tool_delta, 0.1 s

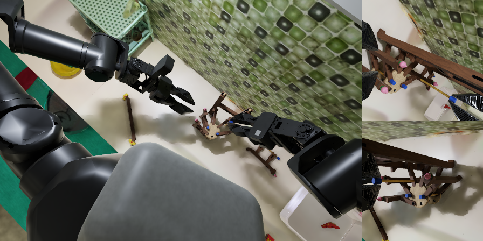R 165 613 90, -42 86 28, -56 0 -83, 9. L 39 703 161, 78 53 -33, -16 -34 -93, 30. Camera 851, 0 99 15, 100 0 0

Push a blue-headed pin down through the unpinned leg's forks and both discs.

R500500500500500500491 L557498495490498530501
